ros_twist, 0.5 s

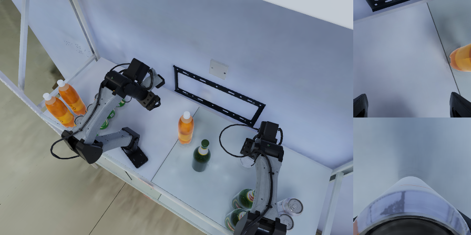R 376 -90 161, 36 15 -92, 40 -92 1, 67. L 177 338 246, 50 0 -87, 4 -100 2, 75. Camera -83 -144 1029, 31 38 -87, 78 -63 0

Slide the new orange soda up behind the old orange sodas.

right_twist: {linear: {x: 0.019, y: -0.143, z: -0.005}, angular: {x: -0.05, y: 0.00, z: 0.05}}
right_gripper: {position: 0.026}
left_twist: {linear: {x: 0.009, y: -0.050, z: 0.016}, angular: {x: 0.02, y: -0.02, z: -0.08}}
left_gripper: {position: 0.073}
